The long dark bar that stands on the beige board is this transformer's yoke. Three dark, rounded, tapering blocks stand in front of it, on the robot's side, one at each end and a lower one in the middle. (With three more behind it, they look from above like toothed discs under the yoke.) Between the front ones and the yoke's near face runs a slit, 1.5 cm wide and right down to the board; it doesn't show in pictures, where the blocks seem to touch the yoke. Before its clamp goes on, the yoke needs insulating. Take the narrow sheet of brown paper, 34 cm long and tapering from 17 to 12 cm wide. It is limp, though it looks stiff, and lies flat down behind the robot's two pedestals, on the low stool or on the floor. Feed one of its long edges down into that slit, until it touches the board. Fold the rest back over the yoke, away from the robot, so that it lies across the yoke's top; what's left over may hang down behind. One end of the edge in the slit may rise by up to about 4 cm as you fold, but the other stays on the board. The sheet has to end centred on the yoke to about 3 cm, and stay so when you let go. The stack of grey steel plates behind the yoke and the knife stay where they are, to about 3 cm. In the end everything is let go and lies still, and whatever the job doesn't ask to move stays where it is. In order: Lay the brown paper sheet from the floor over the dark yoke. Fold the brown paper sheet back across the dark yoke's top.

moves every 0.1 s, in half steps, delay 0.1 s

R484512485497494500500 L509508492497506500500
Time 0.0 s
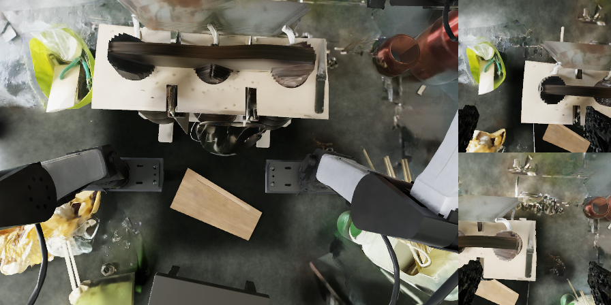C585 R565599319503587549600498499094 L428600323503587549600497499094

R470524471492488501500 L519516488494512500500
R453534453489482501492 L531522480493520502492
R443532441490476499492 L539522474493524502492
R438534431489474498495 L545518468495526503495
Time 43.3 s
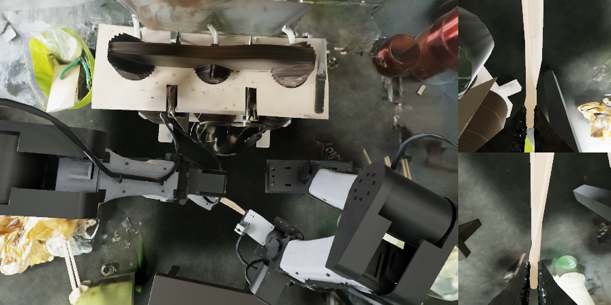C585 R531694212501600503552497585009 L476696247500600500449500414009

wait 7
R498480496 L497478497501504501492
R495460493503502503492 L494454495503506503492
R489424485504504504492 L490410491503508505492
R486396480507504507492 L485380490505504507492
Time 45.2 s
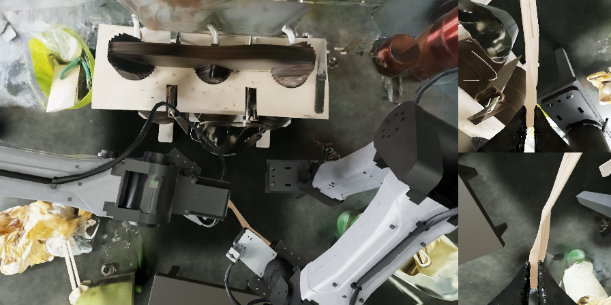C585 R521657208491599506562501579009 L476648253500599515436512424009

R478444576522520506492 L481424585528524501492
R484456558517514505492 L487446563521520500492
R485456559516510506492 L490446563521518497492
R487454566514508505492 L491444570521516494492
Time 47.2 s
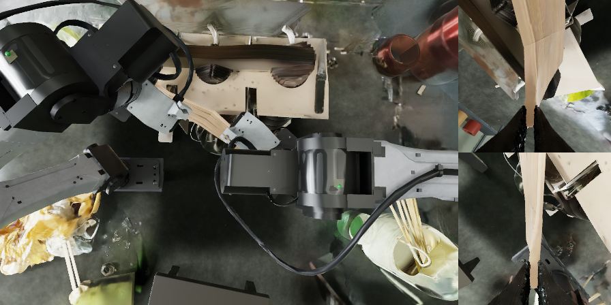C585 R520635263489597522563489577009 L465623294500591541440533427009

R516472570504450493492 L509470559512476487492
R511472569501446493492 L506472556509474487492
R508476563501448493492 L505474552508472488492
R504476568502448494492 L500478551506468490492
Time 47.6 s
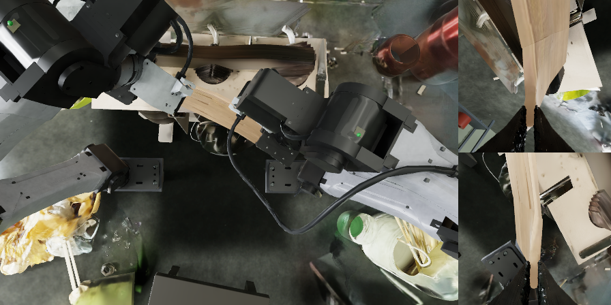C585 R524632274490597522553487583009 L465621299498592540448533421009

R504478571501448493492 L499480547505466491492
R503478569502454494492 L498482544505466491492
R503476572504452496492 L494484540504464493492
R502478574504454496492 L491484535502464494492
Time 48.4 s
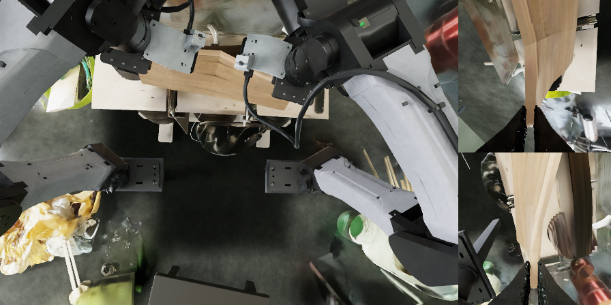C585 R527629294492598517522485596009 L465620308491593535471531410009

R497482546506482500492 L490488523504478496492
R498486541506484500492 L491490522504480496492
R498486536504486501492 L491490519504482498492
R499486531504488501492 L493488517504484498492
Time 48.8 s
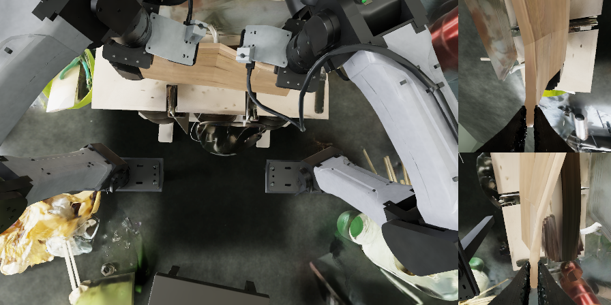C585 R528628299491598517514484598009 L465620309489594533477530407009

R499486531504490501492 L493490517504484498492
R498488530506490500492 L491490519504484498492
R498488530506492500492 L491490519505484497492
R497488527504494501492 L491490519505486497492
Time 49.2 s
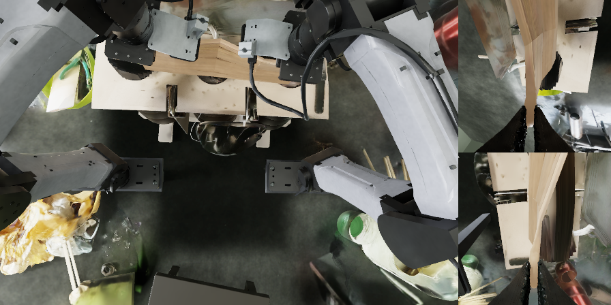C585 R528628302491598517509484598009 L465619309487594531481529406009

R497490521 L491490516505488497492
R498490517 L492490515505490497492
R497490513 L492490515504492498492
R498490514 L494490513504492498492
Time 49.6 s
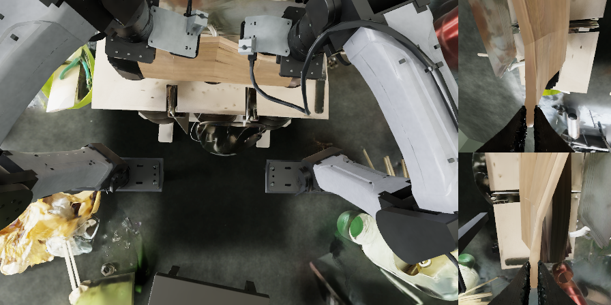C585 R528628303491598517507483598009 L465619310487594531484529406009

R498490514 L495492512504494498492
R499494510 L495496506
R499496504 L496498504
R500498503 L499498504
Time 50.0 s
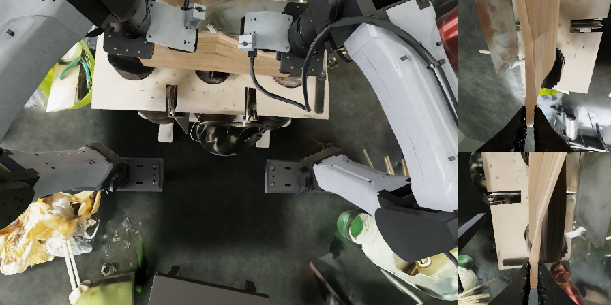C585 R528627304490598519507482598009 L464618311487594532487530406009

hold
hold
hold
hold
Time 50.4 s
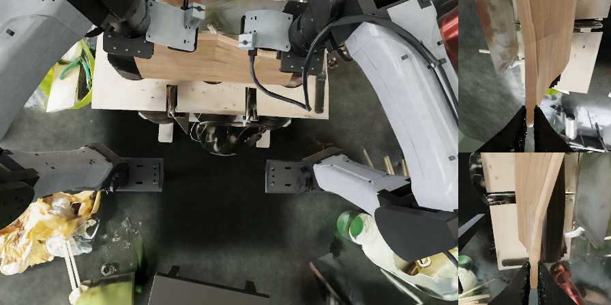C585 R528626305490598519507482598009 L464618311487594532487530406009

hold
hold
hold
hold
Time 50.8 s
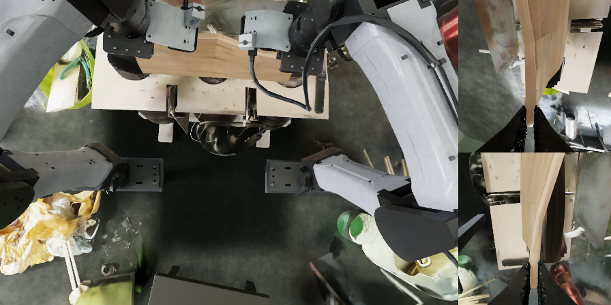C585 R528626305490598519507482598009 L464618311487594532487530406009

hold
hold
hold
hold
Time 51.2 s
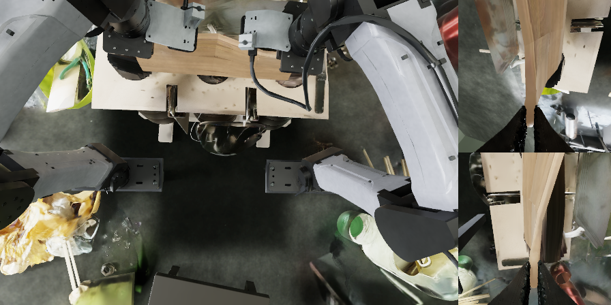C585 R528626305490598519507482598009 L464618311487594532487530406009

hold
hold
hold
hold
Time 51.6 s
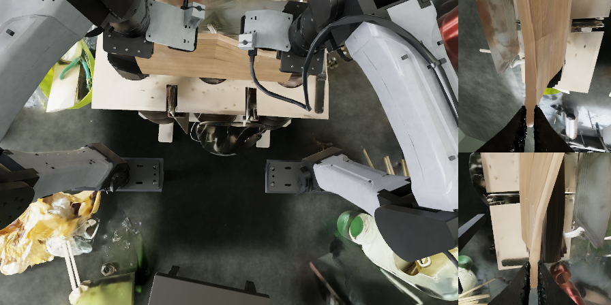C585 R528626305490598519507482598009 L464618311486594532487531406009

hold
hold
hold
hold
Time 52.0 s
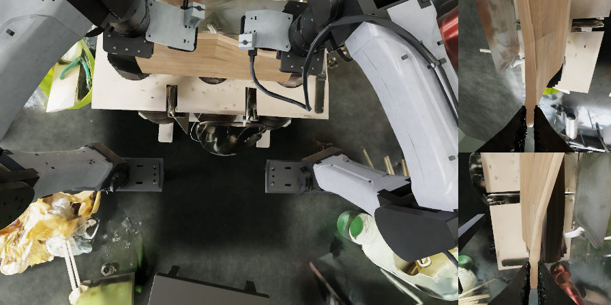C585 R528626305490598519507482598009 L464618312486594532487531406009

hold
hold
hold
hold
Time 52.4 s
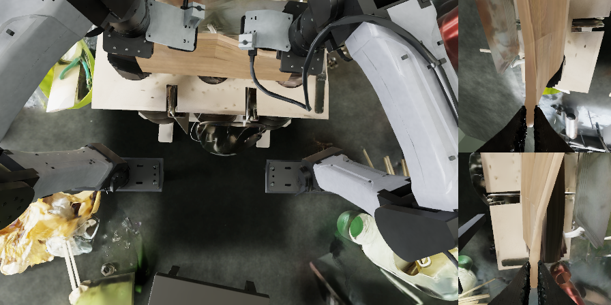C585 R528626305490598519507482598009 L464618312486594532487531406009

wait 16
R501500511 L501498511
R502498525 L500498524
R501498523 L500498521
R503500524 L501506523
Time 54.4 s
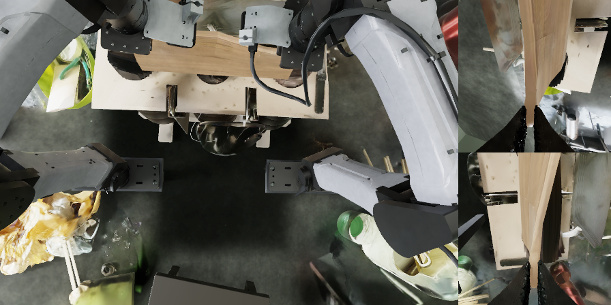C585 R528626307490598519508482598009 L464617313487593534488533406009

R504500520 L503510521495500503492
R501500523 L503510524
R502500515 L503510518
R502500513 L502510515
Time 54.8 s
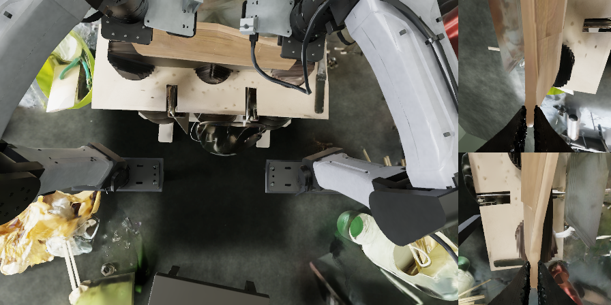C585 R528626311490598519508482598009 L464616317487593534489533406009

R504500514 L502508515
R504500517 L503510518
R503502518499496499492 L501510520493502502492
R502502513 L501512514493502502492
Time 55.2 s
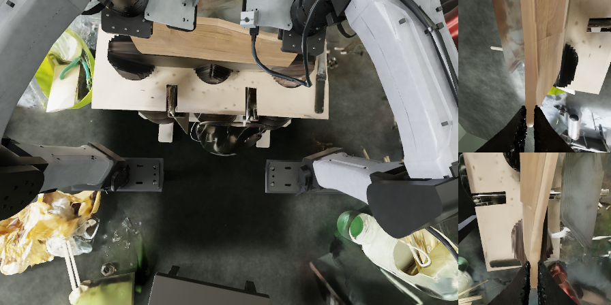C585 R528626313490598519507482598009 L464616319487593534489533406009

R502502507 L502510510
R504502501 L502512504
L503512503
L501512501
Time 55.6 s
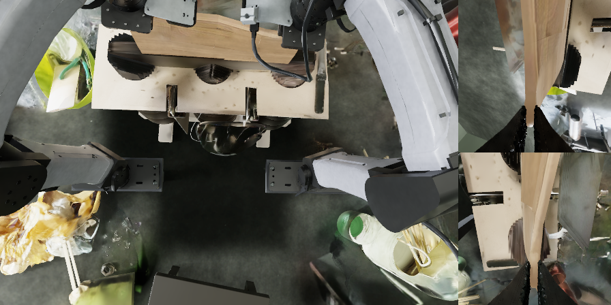C585 R528626314490598519506482598009 L464616320487593534488533406009

L501512501
L501510501
L501508501
hold
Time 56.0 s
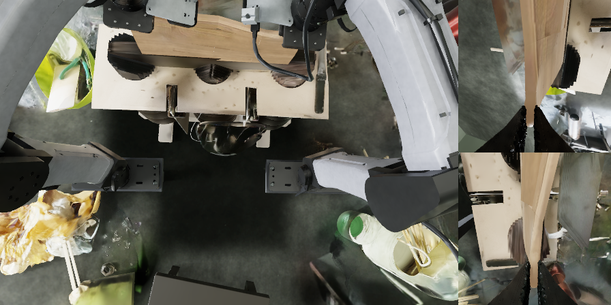C585 R529626314490598519506482598009 L464617321486594533488531406009

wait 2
R500502497 L500502497
R500504497 L500502497
R498506496 L500506494
R498510496 L500508494500498500492
R498516496 L500516494
R500522494 L500522494
R500534494 L498532493496498502492
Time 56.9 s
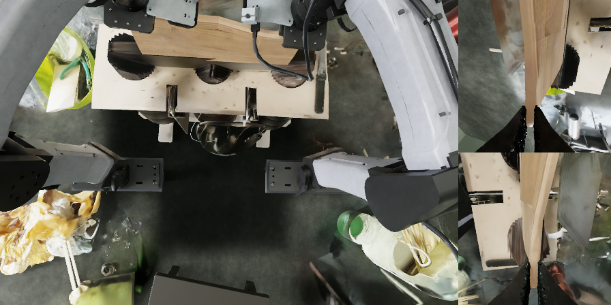C585 R529626314490598519506482598009 L464618321486594532487530406009

R500538494499500499492 L498534493
R498540496499500499492 L499536492496498502492
R498538496 L498538493493496502492
R498542496497498500492 L498538493490494502492
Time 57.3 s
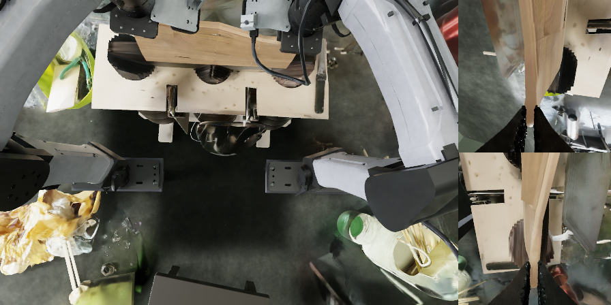C585 R529631314490598517506484598009 L464623320486594530487528405009

R497540495494498500492 L498542490487494502492
R496538496 L497546492487492502492
R497530497 L497536492490494502492
R497532495 L497530492490494502492
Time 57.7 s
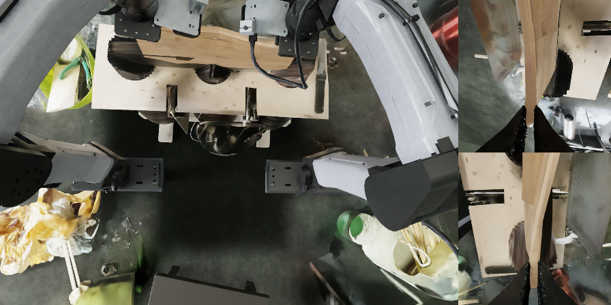C585 R529635314491598516505485599009 L465627320485596525488524404009

R497530495494498500492 L497530492490494502492
R497534495494498500492 L498534490487494502492
R497534495493498502492 L496536489487494502492
R497536492493498502492 L498536487487494502492
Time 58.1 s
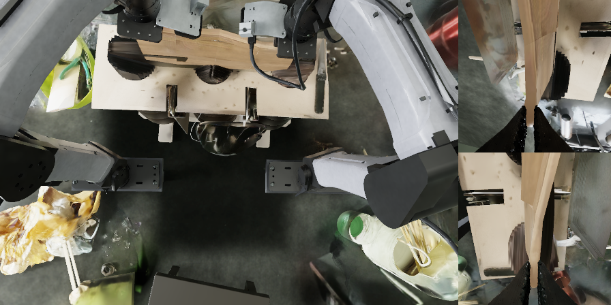C585 R529637314491598515505486599009 L465629320484596523489521403009

R497530492493498502492 L498530487489494501492
R497524492 L496524489492494501492
R497518495 L496520489493494502492
R497516492 L496518489494496500492
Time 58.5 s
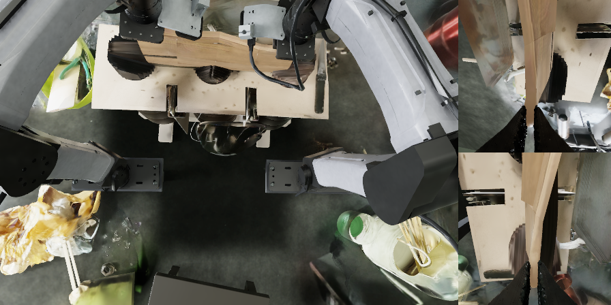C585 R529639314491599513504487599009 L465631320484597520490519402009

R497516492 L496518489494496500492
R498514493 L496518489494496500492
R498508496 L498514490496496502492
R499504499 L500506494
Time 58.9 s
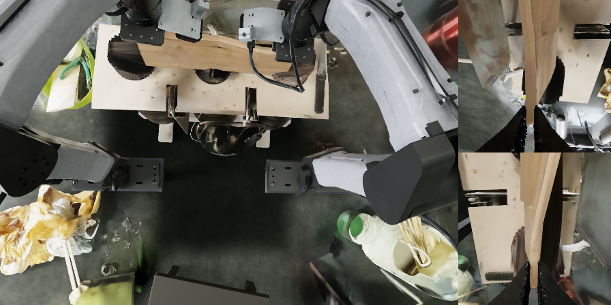C585 R529641314491599512504489599009 L464633319484597518491517402009

L500504497
hold
L500502497
hold
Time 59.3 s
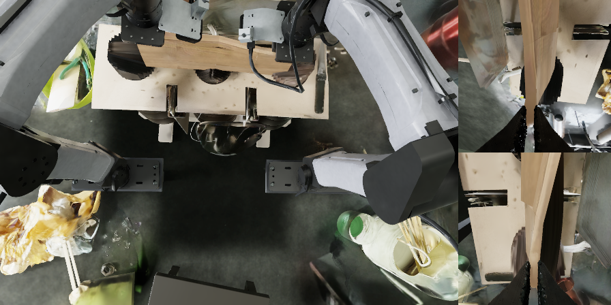C585 R529642314490599512504489599009 L464633319483597518492517402009

hold
R499500504 L502502507499504501492
R499502510500504500492 L501504517497506500492
R498504520500508500492 L504508535496508499492
R499504528501510501492 L505508552498512496492
R499504534503512500492 L505506563499514492492
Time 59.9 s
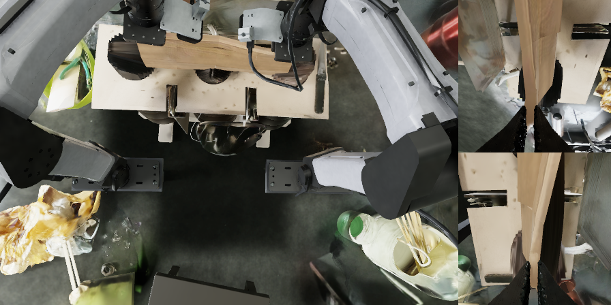C585 R529644315491599510505490599009 L464637321482598513491512401009

R501504535501516499492 L507508565501516490492
R499510534500516497492 L508512563501516487492
R502512531500516494492 L509518559501516487492
R502514525498514493492 L510524555500516484492
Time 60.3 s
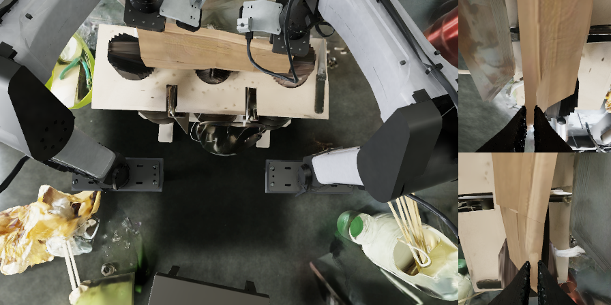C585 R528647320491599510509491599009 L464642329486599510488508401009

R503512524499514492492 L512528553502516483492
R503502521502512491492 L513514543503514484492
R503498521505510491492 L512516538503510484492
R501496520504508490492 L512520532503508484492
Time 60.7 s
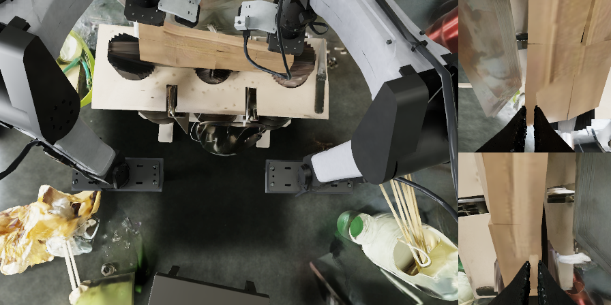C585 R528651321493600507514494599009 L464647333491599508484506401009

R503500518504506490492 L509524532503508484492
R502496515504506490492 L509520526503506487492
R504494511504504490492 L510518522502506489492
R503494508504504490492 L510516519504504490492
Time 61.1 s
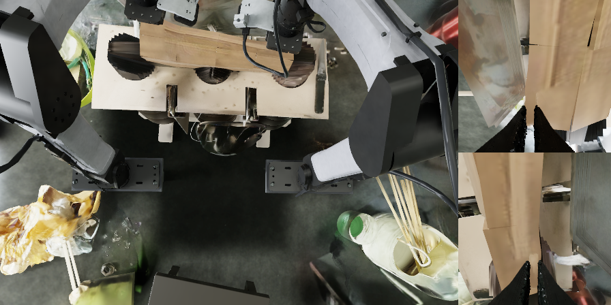C585 R529652322495600507516494599009 L464650335495600507483506402009

R503496508504502490492 L508518515502504489492
R502498507502502489492 L508520515502504489492
R502500507502502489492 L508518515501504487492
R502500507502502489492 L508518515501504487492
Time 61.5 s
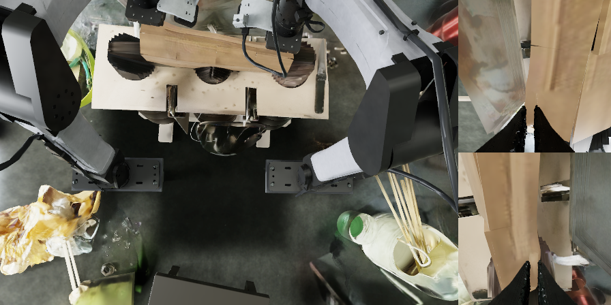C585 R529653323496600507516494599009 L464653335497600506483506402009

R503498505502502489492 L508514515501504490492
R503494505502502491492 L509508514502504491492
R503494505502502491492 L509504514504504493492
R503492505502502491492 L508500512504502493492
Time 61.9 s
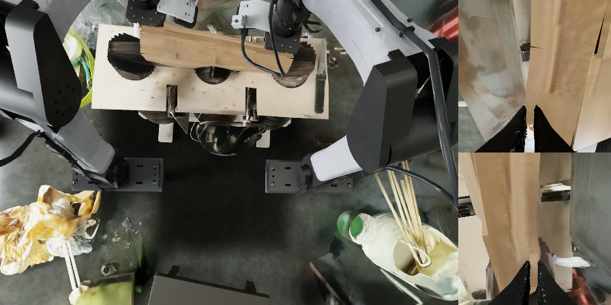C585 R529654323497600506516494599009 L464655336499600505483505402009

R503492505502502491492 L508500512504502493492
R503492505502502494492 L508500512504502493492
R503492503 L508500509502502494492
R503494500 L507500507
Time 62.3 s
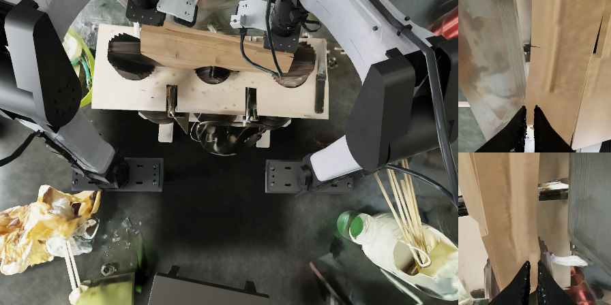C585 R529654324500600507516493598009 L464655337500600507482507402009

R501494499 L506500502
R501496499 L506500502
R501496499 L504498501
L504498501
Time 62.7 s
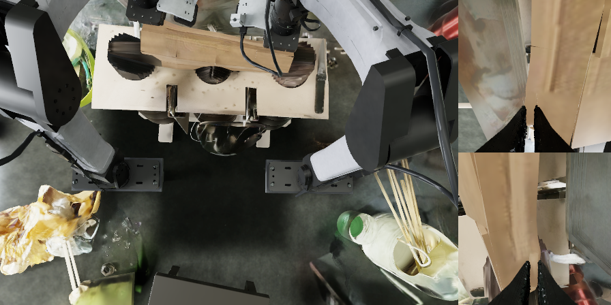C585 R529653324500600508516492598008 L464655337501600507482507402009

L504498501
hold
hold
L501496501
L501496501
L501496501
hold
L501496501
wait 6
R499498499500500500518 L501496501501500499518
R499496499500500500518 L500496500501500499518
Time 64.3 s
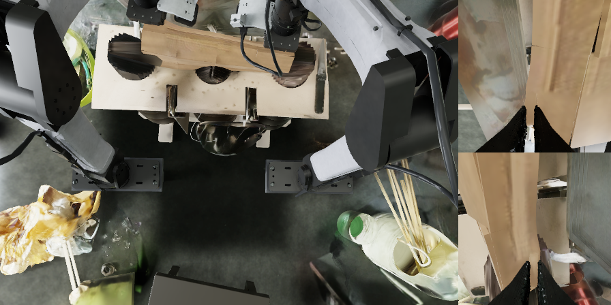C585 R529653324501600507516493598010 L465655337501600507482507402010

R500496500500500500514 L500496500500500500514
L497496500
R499490499 L497488500
R499480499 L496482496
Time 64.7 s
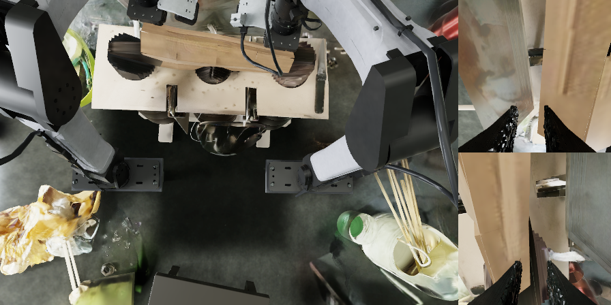C585 R529653324501600507516492598025 L465654338503600507482507402025

R498462496 L495464490
R498448493 L495450482
R497430482501500501507 L492432466495500503506
R498418472501500501507 L491418452493500505506
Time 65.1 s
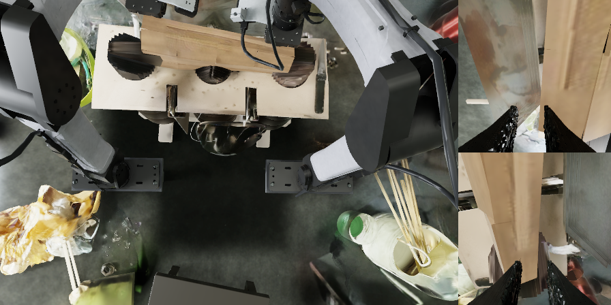C585 R529648324502600506516493598027 L466649340503599510482510402027

R497402458501500501511 L489404434493500505511
R495396448501500501508 L488390426493498505509
R499428456 L490420433492500503505
R501462466 L492454442490500505500
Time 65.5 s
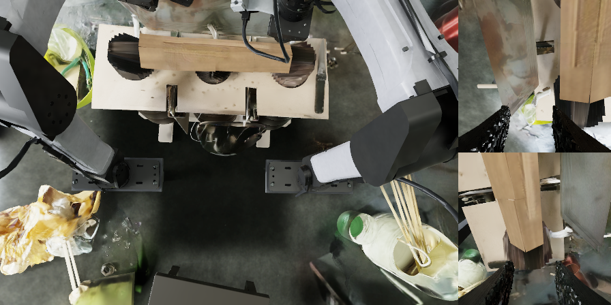C585 R528633320500600509516491598039 L465636337504599511482512402039

R502490480 L490488454488500505500
R499498492 L494498465490500505500
R497496497 L497496470493500505500
R496496502 L497496473493500505500
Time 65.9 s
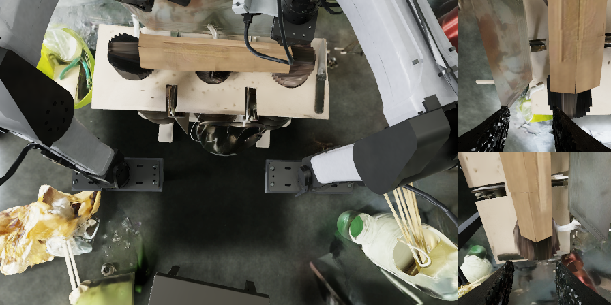C585 R529631316501600506517494598039 L465632334503599509483510402039

R496496502 L497496476495500503500
R496496502 L495496482
R499496501 L494496489
R500496503 L495500493
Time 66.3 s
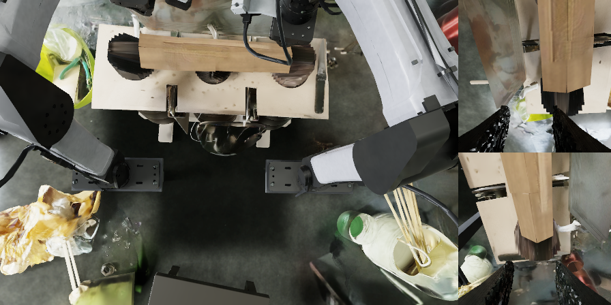C585 R529631316501600506517494598039 L465631331503600507482508402039

R500496503 L497506497
L499508499
L500508500
L499504501
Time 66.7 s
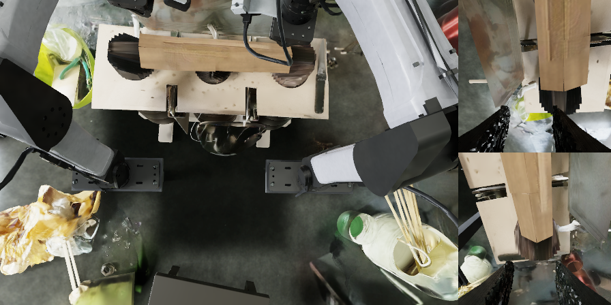C585 R529630316501600507517493598039 L465631330503600507483507402039

L499504501
L499502504
L499502504
L499502504
L499502504
L499502504
L499502504
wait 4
R499512507497498500500 L500512503496498502500
R498522511492496501500 L500524503493496502500
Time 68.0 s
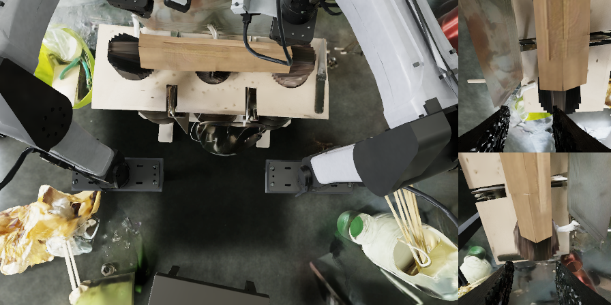C585 R529630316501600507517493598039 L464632330502600507482507402040

R496544520483492504494 L502544504485494502493
R496564529473488503494 L502564504476490503493
R496562523476490503500 L501554501479490503500
R491560519476488506495 L503552500480490501495
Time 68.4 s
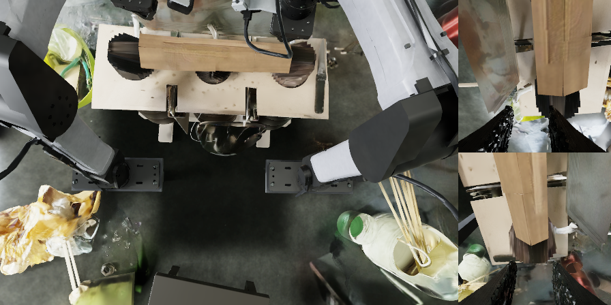C585 R530636320503600501514499599034 L465639331499600498485498401033

R488552513476488509495 L503542497482490500495
R488556513474488509500 L503546497480490498500
R489548506476492509500 L504538496483492498500
R490544502479492508494 L504530496486492495495
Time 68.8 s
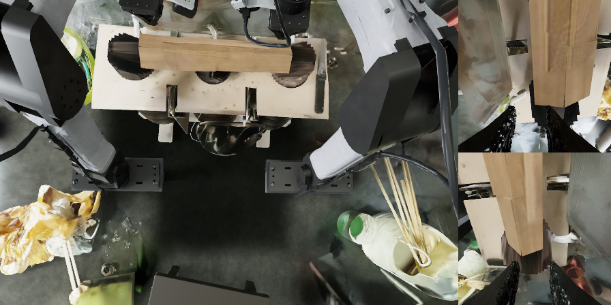C585 R529640323502600496510504599029 L465644331497600493487492401029

R489536501482494508494 L504524496488492495495
R490538502481494507500 L504526496486492495500
R490540502479494506500 L503530497486490495500
R492540501478496507500 L503528497486490495500
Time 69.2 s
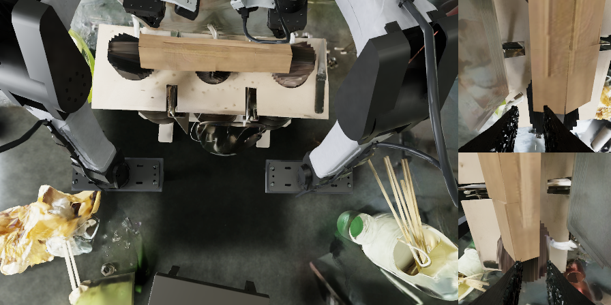C585 R529644325502600492507508599024 L465647330496599488489488401024

R493538496479496508500 L503524497487490494500
R494538495478496507500 L503522497487492494500
R494534492481496507500 L503518497488492495500
R494528489482498505500 L503512497491492495500
